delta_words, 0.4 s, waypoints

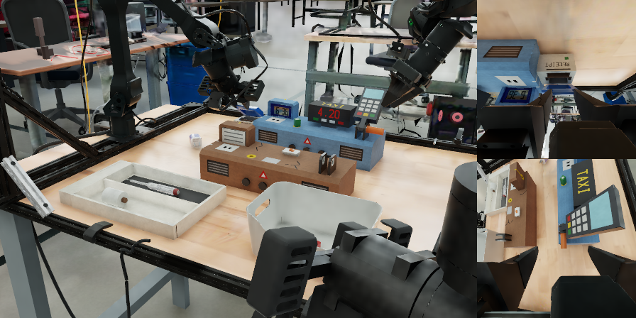R 340 265 963, -54 84 7, 52 27 81, 79. L 5 324 1168, 37 76 53, -84 4 54, 32. Camera 426, 0 38 92, 100 1 0

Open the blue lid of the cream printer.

R right 0 tipaway 1 open 1 L right 8 up 14 away 14 tipnear 7 tipleft 4 close 2
